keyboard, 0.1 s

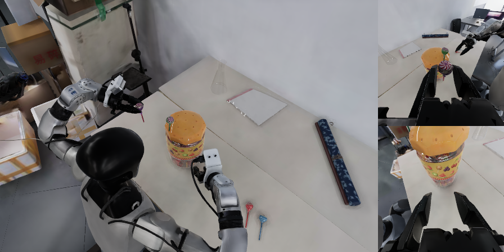R 46 782 455, -32 58 75, 95 14 29, 43. L -164 637 598, 94 32 -15, -15 -1 -99, 26. Camera 947, 0 78 63, 100 0 0

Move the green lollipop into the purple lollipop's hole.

R> a10 r6 w5 i2 q2 j1 L> x26
